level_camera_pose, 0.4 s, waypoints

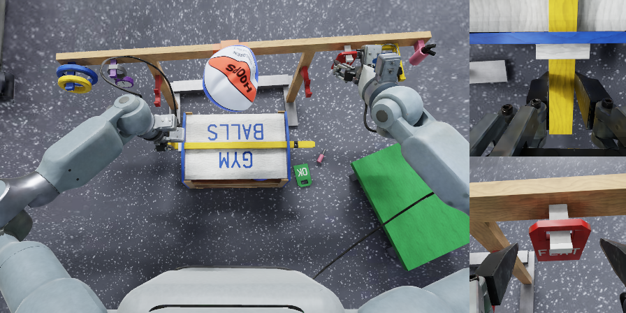R 319 816 481, -6 64 77, 100 0 7, 77. L -217 1045 292, 16 99 0, 2 0 -100, 22. Camera 1213, -1 97 24, 100 1 0
R580704370494564577600500507077 L446761323516599500502500400022

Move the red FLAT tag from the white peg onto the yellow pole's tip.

R580706372494564577600501507043 L446761323516599500502500400008
